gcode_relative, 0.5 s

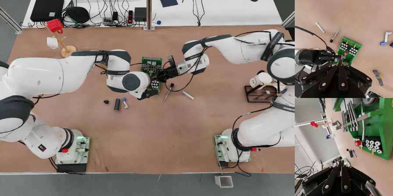R 374 -4 171, -19 92 -33, -28 -38 -88, 5. L 345 17 221, 47 -20 -86, -21 92 -33, 0. Camera -88 20 1054, 35 1 -94, 0 -100 -1

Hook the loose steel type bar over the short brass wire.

T1 G91 G1 X1.0 Y-0.7 Z-1.0 A-0.1 B0.0 C-0.1 S0.4
T2 G91 G1 X-0.3 Y-1.1 Z1.2 A0.1 B0.0 C0.3 S26.0
